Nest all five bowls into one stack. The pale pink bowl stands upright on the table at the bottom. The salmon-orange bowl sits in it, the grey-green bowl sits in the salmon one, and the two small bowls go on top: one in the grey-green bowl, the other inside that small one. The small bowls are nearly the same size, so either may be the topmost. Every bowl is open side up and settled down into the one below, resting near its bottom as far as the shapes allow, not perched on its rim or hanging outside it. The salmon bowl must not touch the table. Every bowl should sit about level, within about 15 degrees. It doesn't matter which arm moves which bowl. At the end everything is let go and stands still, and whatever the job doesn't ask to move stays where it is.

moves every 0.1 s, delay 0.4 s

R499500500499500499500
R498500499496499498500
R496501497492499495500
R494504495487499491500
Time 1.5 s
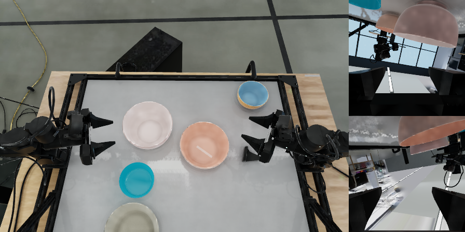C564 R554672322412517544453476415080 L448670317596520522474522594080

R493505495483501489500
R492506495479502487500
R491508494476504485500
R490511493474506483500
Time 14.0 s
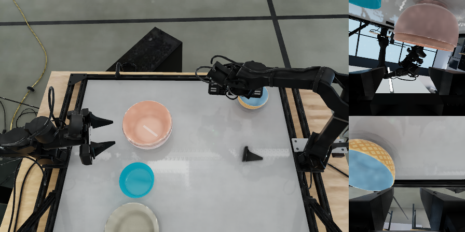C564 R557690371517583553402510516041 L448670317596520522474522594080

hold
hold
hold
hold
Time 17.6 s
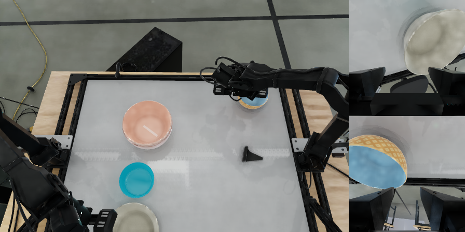C564 R559690372519582554402512517041 L442688243531588464594465497080

L505514500
L505513500
L504511500
L502506500
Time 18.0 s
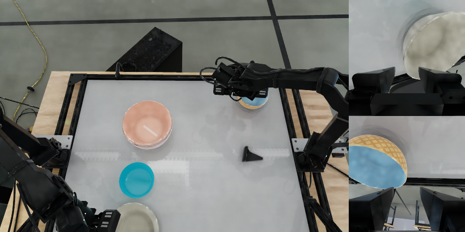C564 R559690372519582554402512517041 L444693243532588464594465497042

L500502499500500500460
L500500500500500500460
L500500499500500500471
L500500500500500501491
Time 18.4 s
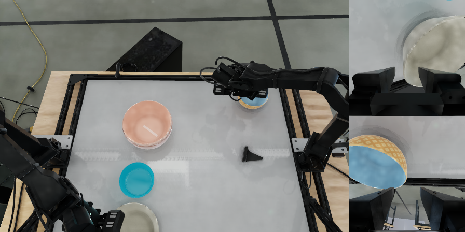C564 R559690372519582554402512517041 L446697243532588464594465497042

L500499500500500500495
L500500500500500500495
L499501500500500500495
L500494500
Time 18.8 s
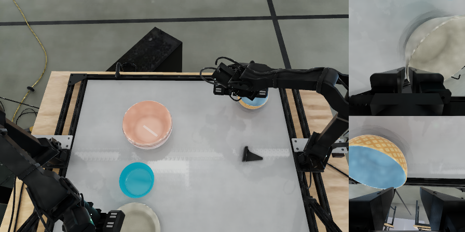C564 R559690372519582554402512517041 L446697243532588465594465497005

L500488501
L500484500
L500484500
L500484500
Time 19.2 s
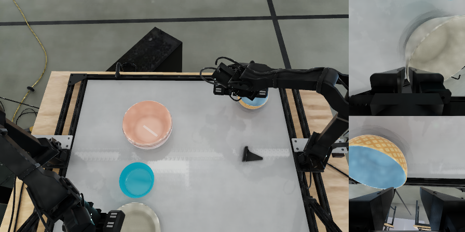C564 R559690372519582554402512517041 L446697243531588465594465497005

L500484500
L500488500
L500495499
L500499500
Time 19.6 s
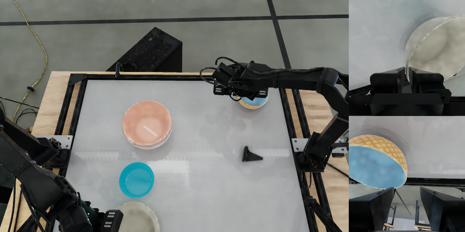C564 R559690372519582554402512517041 L446691243531588465594465497005

hold
hold
L507494506500496500495
L523481521500485501495
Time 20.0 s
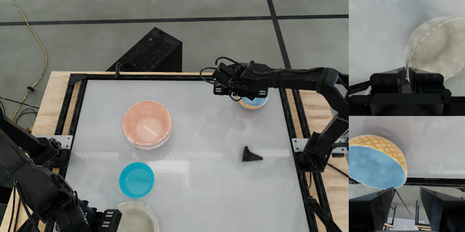C564 R559690372519582554402512517041 L446688243531588465594465497005

L539465543500473501495
L545453560500464501495
L538452569500462501495
L526457564500467500495
L513472544500478500495
L504488519500491500495
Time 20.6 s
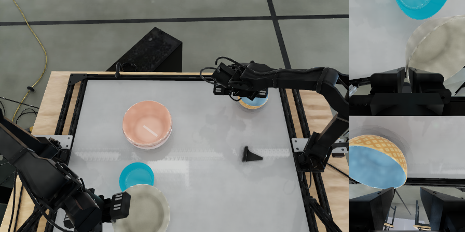C564 R559690372519582554402512517041 L459676258540589476590467527005

L501497503
hold
hold
hold
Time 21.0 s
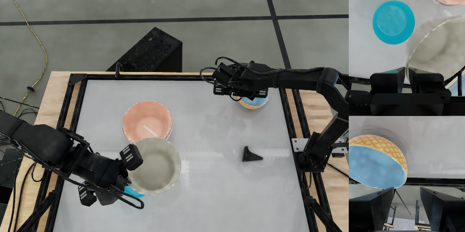C564 R559690372519582554402512517041 L466664276545589491576466555005

hold
L503501512500494500495
L509501539500481500495
L511503572499465500495
L506503588500457499495
L497503583500459499495
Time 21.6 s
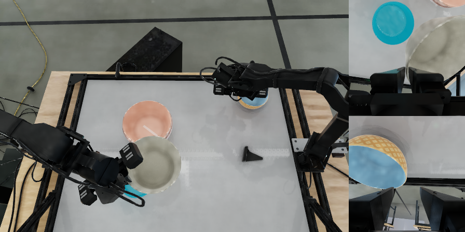C564 R559690372519582554402512517041 L466664277545589491576467556005

L494502557500472500495
L496501524500488500495
L499500505
hold
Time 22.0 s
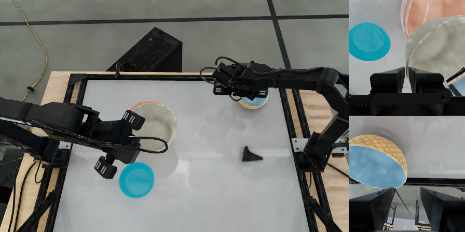C564 R559690372519582554402512517041 L469665309544588516536466587005

hold
hold
hold
L500506499
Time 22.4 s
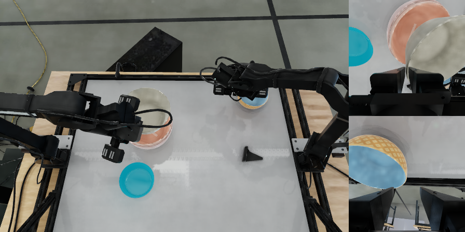C564 R559690372519582554402512517041 L468665314542588521528466590005

L500512497
L500515496
L499511497
L500511498
L500513500
L500515501
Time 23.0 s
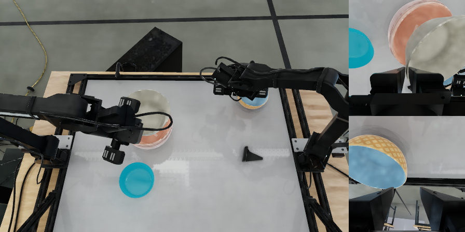C564 R559690372519582554402512517041 L468669314542588521528466590005

L500515500
L501513500
L500513500
L500511500
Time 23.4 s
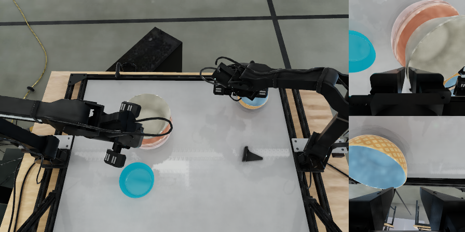C564 R559690372519582554402512517041 L468674313542588521528466590005

L500511500
L500509499
L500504500500500500514
L500501500500500500513
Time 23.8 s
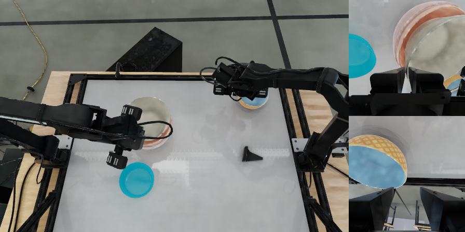C564 R559690372519582554402512517041 L468679313542588521527466590005

L500500500500500500511
hold
hold
hold
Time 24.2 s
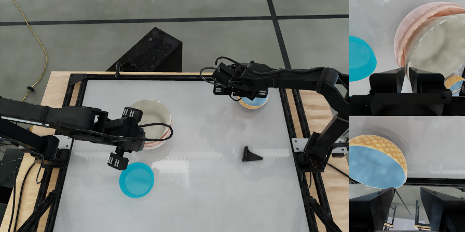C564 R559690372519582554402512517041 L468681313542588521527466590016

hold
L499495498
L499489496
L498486495
L498489496
L498490497499500500524
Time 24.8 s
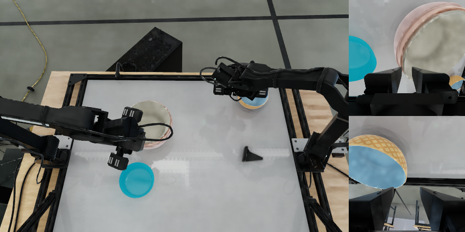C564 R559690372519582554402512517041 L468680313542588521528466590018

L498491496499500500524
L500493498500500500514
L500497499
hold
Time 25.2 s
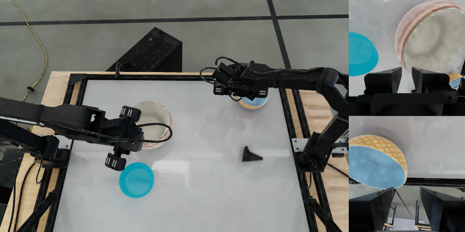C564 R559690372519582554402512517041 L467676311542588521528466590027

hold
hold
hold
L498507488498506501500
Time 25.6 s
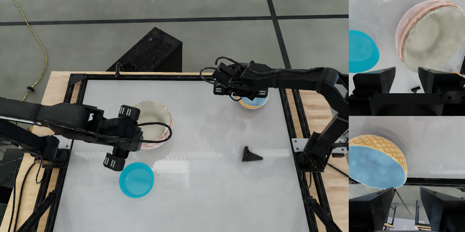C564 R559690372519582554402512517041 L467674311542588521528466590041

L493522459495520503500
L482537428491535506500
L468544415489543508500
L460540424490541508500
L468526450493528505500
L486510479497512502500
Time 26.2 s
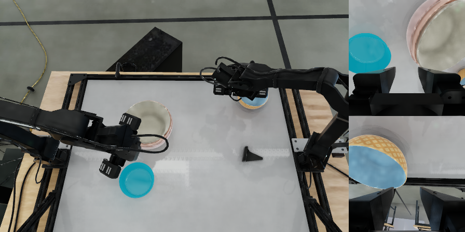C564 R559690372519582554402512517041 L464682296541591505550473582041

L497502496
hold
hold
hold
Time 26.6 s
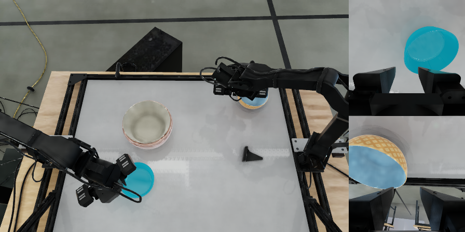C564 R559690372519582554402512517041 L452693274531593479581486557041

hold
L501506500
L502512500
L502515501
L502515501
L502514500
L502513501
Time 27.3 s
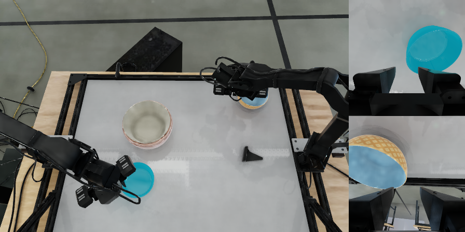C564 R559690372519582554402512517041 L452695275531593480581486558041

L502512501
L501509501
L500504499500500500460
L500501500500500500460
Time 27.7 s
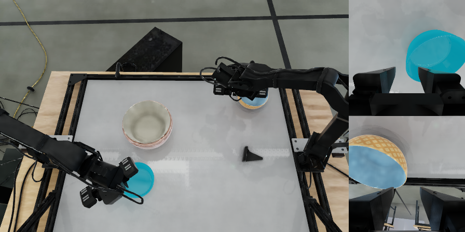C564 R559690372519582554402512517041 L453700275531593480580486558041

L500500500500500500472
L500500500500500500492
hold
hold
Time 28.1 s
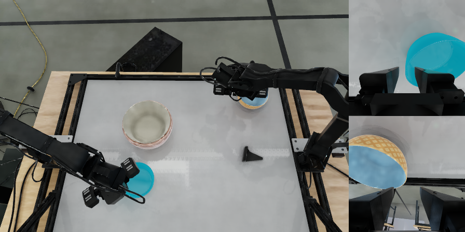C564 R559690372519582554402512517041 L453703275531593480581486557008

hold
L499494499
L500488500
L500484500
L500484500
L500484500
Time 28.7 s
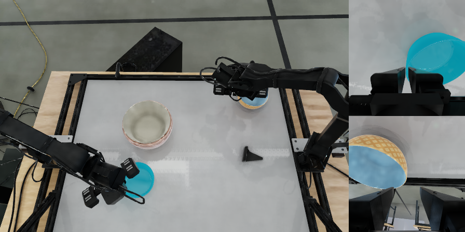C564 R559690372519582554402512517041 L453702275531593480581486557004

L500485500
L500488501
L501494500
L500498500
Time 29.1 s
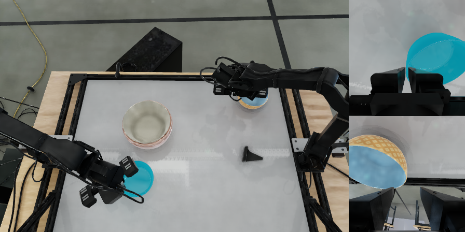C564 R559690372519582554402512517041 L453696275531593480581486557004

hold
hold
hold
L502494500500499500496
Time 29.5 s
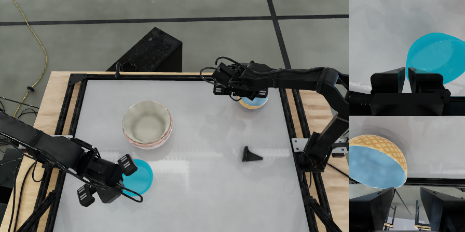C564 R559690372519582554402512517041 L453693275531593480581486558004

L507479503500497500496
L511462507500495500496
L510450510500493500496
L506447512500493500496
L502453512500494500496
L500469509500496500496
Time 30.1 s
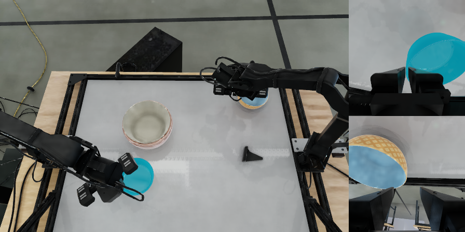C564 R559690372519582554402512517041 L455685276531593481579486560004

L500487504
L500498501
hold
hold
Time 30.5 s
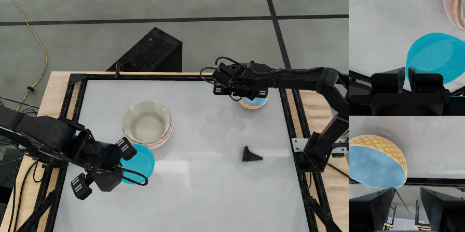C564 R559690372519582554402512517041 L457667280533593483574486566004

hold
L505500507500496501496
L516501526500485501496
L527501550499472500496
L530502570500463499496
L526502577500461499496
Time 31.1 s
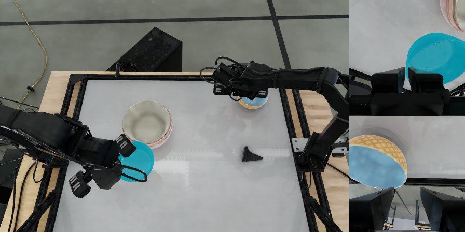C564 R559690372519582554402512517041 L458667281533593484573486567004

L517502570500466500496
L509501548499477500496
L503501520499491500496
L501500504
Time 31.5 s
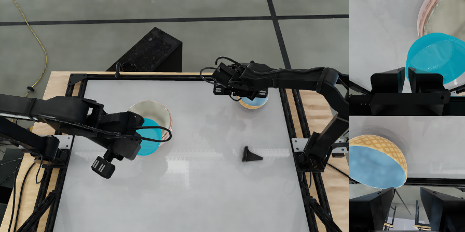C564 R559690372519582554402512517041 L469668306537593500535486593004

hold
hold
hold
hold
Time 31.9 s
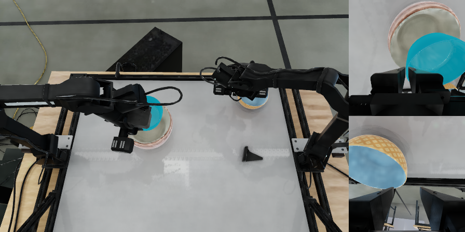C564 R559690372519582554402512517041 L471668318536593507516486598004

L500506499
L500512499
L499515500
L500515500
L500515499
L500514500
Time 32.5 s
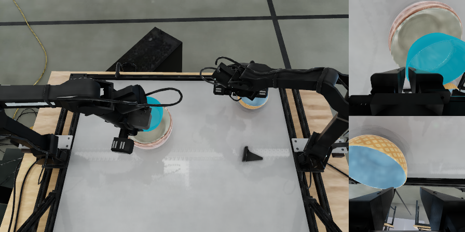C564 R559690372519582554402512517041 L471671318536593507517486598004

L500513499
L501515499
L500515499
L500515499
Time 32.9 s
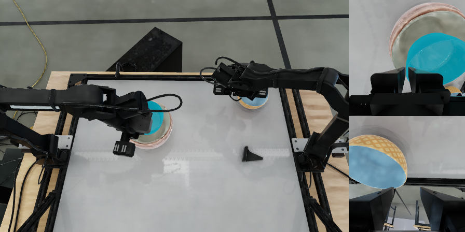C564 R559690372519582554402512517041 L471677317536593507517486598004

L500514499
L500514500
L500508499
L500503500500500500514
